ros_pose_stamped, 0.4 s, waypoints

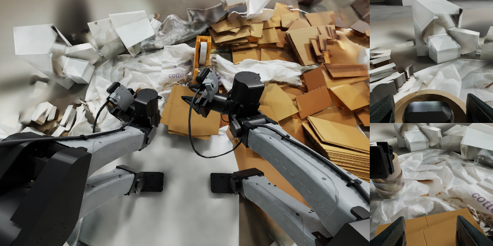R 294 0 174, 46 84 -28, 88 -48 -2, 45. L 289 271 139, 50 86 -11, 86 -51 -1, 63. Camera 54 6 561, 32 1 -95, 2 -100 -1
right_pose: {position: {x: 0.2938, y: -0.0003, z: 0.1740}, orientation: {x: -0.690, y: -0.402, z: -0.515, w: 0.311}}
right_gripper: {position: 0.0455}
left_pose: {position: {x: 0.2888, y: 0.2711, z: 0.1389}, orientation: {x: -0.649, y: -0.368, z: -0.577, w: 0.332}}
left_gripper: {position: 0.0631}

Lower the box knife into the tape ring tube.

right_pose: {position: {x: 0.2940, y: -0.0004, z: 0.1738}, orientation: {x: -0.690, y: -0.402, z: -0.515, w: 0.311}}
right_gripper: {position: 0.0454}
left_pose: {position: {x: 0.2735, y: 0.2434, z: 0.1954}, orientation: {x: -0.647, y: -0.373, z: -0.579, w: 0.328}}
left_gripper: {position: 0.0638}
